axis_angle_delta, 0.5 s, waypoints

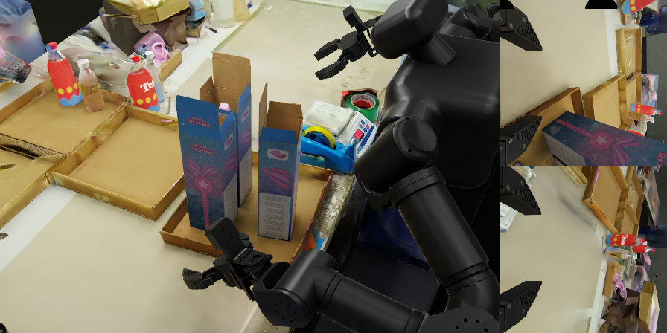R 420 -411 159, 74 32 -59, 43 -90 4, 104. L 334 377 115, 77 -22 -60, -23 -97 6, 104. Camera -105 940 1015, 37 -65 -67, -87 -49 0

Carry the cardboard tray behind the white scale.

right position: 5.9 18.1 -4.6; rotation: -0.09 0.08 -0.99 9.6; gripper: 4.0
left position: -3.0 -4.7 -1.1; rotation: -0.27 0.20 0.94 11.6; gripper: 4.0
